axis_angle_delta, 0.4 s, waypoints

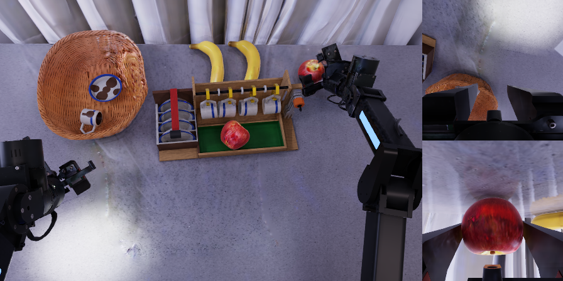R 685 -342 37, 77 28 -57, -34 94 1, 74. L 341 287 202, 39 12 -91, -46 88 -8, 46. Camera 156 18 804, 40 -5 -92, -9 -100 1

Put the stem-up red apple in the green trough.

right position: 0.0 0.0 -0.1; rotation: -0.71 0.02 -0.71 0.7; gripper: 3.3
left position: 0.0 0.0 0.0; rotation: 0.35 -0.69 0.63 0.1; gripper: 4.6
